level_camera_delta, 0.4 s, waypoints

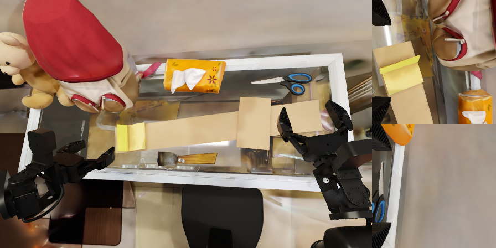R 225 551 167, -11 27 96, 99 0 12, 105. L -382 580 66, 15 83 53, 98 -5 -21, 105. Camera 723, -17 96 21, 98 17 0

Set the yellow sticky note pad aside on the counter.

L558569546440469509500
